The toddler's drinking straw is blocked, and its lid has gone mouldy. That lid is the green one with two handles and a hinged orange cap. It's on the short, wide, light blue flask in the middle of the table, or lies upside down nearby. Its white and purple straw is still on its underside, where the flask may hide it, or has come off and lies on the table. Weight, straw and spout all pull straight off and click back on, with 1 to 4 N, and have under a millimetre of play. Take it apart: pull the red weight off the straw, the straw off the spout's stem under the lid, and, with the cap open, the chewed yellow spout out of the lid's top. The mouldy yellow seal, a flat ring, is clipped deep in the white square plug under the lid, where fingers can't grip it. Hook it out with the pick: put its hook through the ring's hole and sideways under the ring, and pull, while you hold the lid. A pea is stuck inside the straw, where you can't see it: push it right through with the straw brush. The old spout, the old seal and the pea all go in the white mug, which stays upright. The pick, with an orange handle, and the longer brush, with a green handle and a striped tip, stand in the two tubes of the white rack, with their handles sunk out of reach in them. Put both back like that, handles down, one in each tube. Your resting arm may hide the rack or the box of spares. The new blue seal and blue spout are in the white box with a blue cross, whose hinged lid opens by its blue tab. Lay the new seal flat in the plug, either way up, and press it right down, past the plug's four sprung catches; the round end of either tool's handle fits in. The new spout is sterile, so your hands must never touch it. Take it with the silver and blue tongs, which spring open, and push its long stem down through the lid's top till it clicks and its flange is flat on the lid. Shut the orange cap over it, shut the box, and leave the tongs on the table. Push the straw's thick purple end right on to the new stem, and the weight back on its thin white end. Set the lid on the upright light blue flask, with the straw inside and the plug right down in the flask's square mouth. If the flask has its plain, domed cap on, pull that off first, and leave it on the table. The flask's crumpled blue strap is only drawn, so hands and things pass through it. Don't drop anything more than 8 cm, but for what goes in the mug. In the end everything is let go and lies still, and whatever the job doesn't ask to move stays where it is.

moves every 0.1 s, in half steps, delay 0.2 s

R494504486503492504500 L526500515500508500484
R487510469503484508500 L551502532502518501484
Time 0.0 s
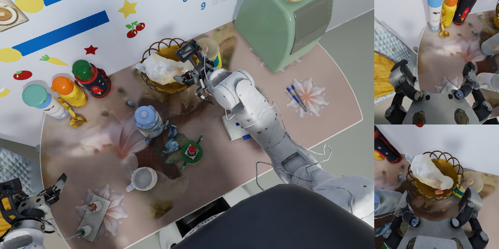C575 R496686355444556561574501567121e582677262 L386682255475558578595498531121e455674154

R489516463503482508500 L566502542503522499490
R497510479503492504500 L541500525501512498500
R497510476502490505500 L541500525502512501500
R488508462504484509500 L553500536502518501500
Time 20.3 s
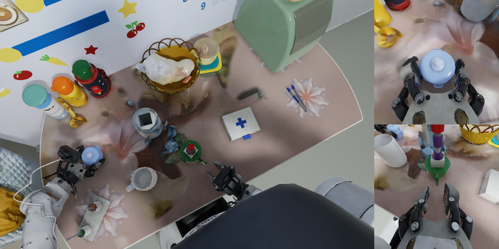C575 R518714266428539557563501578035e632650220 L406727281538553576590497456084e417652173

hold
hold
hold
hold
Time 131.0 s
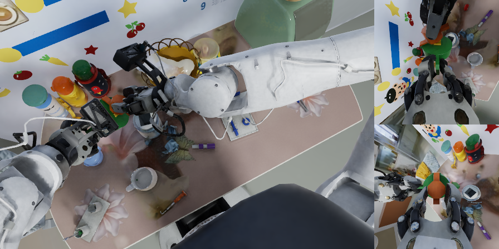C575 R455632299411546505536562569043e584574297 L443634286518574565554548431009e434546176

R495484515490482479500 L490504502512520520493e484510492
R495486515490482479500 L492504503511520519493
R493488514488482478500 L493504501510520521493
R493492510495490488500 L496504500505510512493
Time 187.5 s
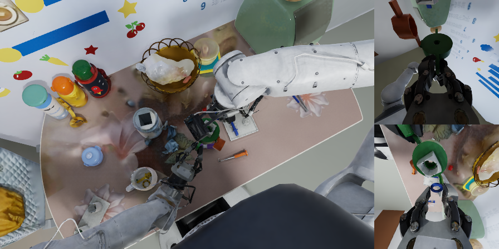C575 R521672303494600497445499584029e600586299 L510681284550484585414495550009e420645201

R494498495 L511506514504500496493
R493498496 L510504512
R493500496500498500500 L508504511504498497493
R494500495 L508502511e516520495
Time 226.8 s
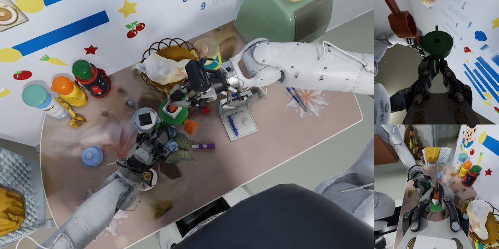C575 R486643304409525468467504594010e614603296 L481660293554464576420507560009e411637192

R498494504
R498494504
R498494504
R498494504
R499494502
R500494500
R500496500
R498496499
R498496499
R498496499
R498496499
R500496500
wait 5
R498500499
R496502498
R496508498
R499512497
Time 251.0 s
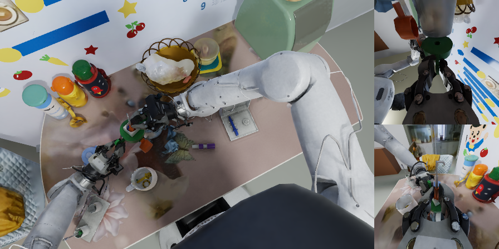C575 R451677296406502465465504594010e554610305 L443691287567493574425499567009e410637188

R508522497502500492490
R507518499502500492490
R506514501502500492490
R504510504501500494490
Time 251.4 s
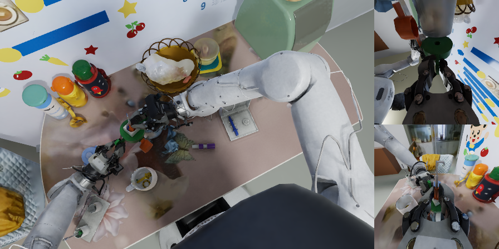C575 R451677296406502465465505594010e554609305 L443691287567493574425499567009e410637188

R504506506
R503502508
R502500510
R502496510
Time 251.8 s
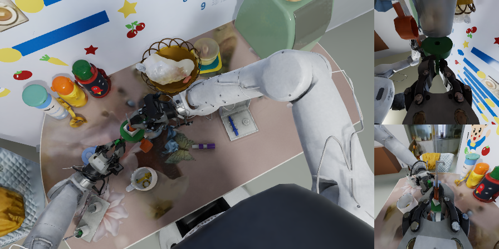C575 R451677297407504464464505593010e554608305 L443691287567493574426499567009e410637188

R499494511
R499496511
R501498507
R501500507
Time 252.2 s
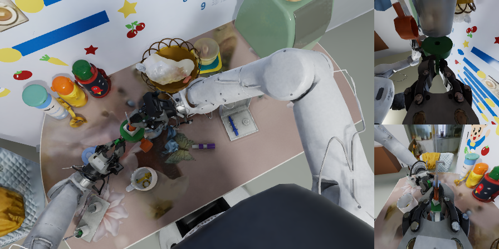C575 R451676297407505464464506593010e554607305 L443691287567493574425499567009e410637188

R500502504
hold
hold
hold
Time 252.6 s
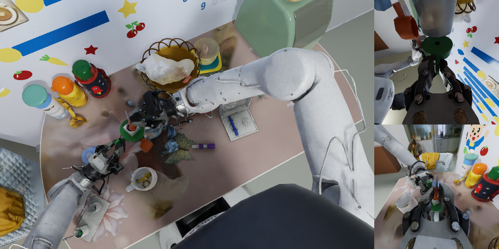C575 R451675298407505465465505593010e554607305 L443691287567493574426499567009e410637188

R497500505
R494498508
R495498506
R496498503
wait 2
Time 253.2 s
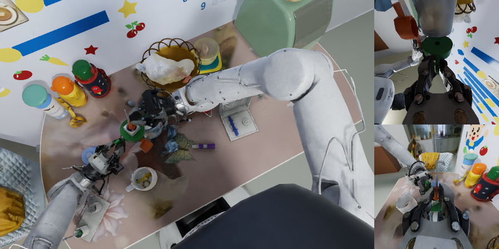C575 R450675299407506464465506593010e554607305 L443691287567493574426499567009e410637188

R500504500
R501508498
R502510496
R504512496
R505516494
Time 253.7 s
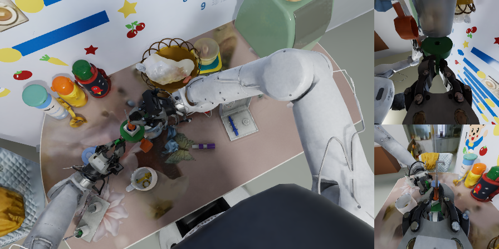C575 R450676299407505465465505594010e554608305 L443691287567493574425499567009e410637188

R506518492
R507522490
R508526488
R507524490
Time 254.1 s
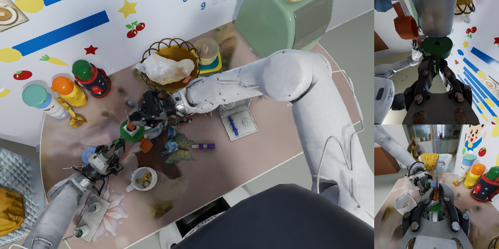C575 R450676299406504465466505594010e554608305 L443691287567493574425499567009e410637188

R509524491501498494490
R509524491501498494490
R509524491499498493490
R509524491499498493490
R509524491501498494490
R509524491501498494490
R509524491501498494490
R510526489499498493490
R512526486499498493490
R511528483501498494490
R512530481501496494490
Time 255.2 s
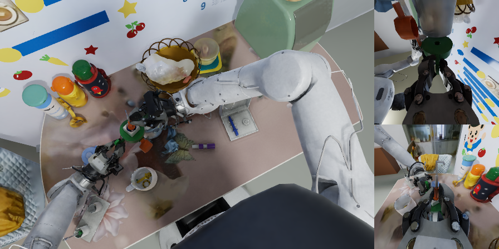C575 R450676299406503466466504594010e554609305 L443691287566493574425499567009e410637188

R514530480499496493490
R515532479499496493490
R515532479499496493490
R513532479497496492490
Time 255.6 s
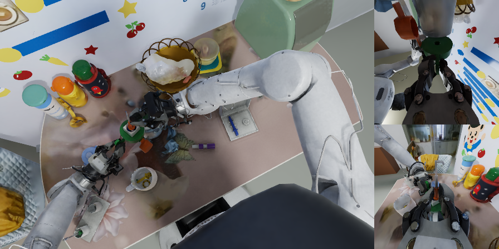C575 R451676298406502466466503594010e554609305 L443691287567493574425499567009e410637188

R513532479497496492490
R513532479497496492490
R513532479497496492490
R513532479497496492490
R513532479498496490490
R513532479498496490490
R513530479500496491490
R513530479500496491490
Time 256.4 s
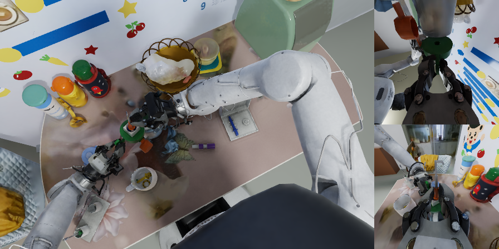C575 R451676298406502467467504594010e554609305 L443691287567493574425499567009e410637188

R514532480498494490490
R514532482497494492490
R514532482499496493490
R512530486500498491490
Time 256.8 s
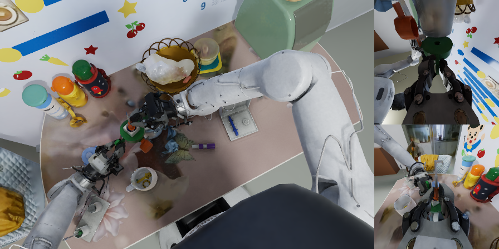C575 R451676298406502466466504594010e554609305 L443691287567493574426499567009e410637188

R510530485500496491490
R512530486500496491490
R511530488500498491490
R511530488500498491490
